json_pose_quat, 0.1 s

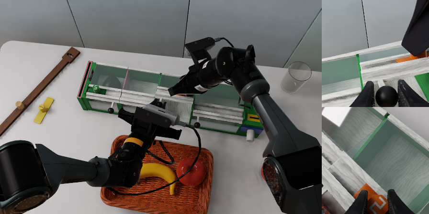R 433 -43 160, 14 47 -87, 59 -74 -30, 17. L 376 14 156, 90 -23 -37, -25 -97 -2, 18. Camera 20 -35 939, 41 5 -91, 12 -99 0
{"right": {"position": [0.433, -0.043, 0.160], "rotation": [0.209, -0.923, -0.291, -0.139], "gripper": 0.017}, "left": {"position": [0.376, 0.014, 0.156], "rotation": [0.062, 0.819, -0.111, 0.560], "gripper": 0.018}}

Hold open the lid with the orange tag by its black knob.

{"right": {"gripper": 0.031}, "left": {"rotation": [0.063, 0.819, -0.111, 0.560], "gripper": 0.011}}
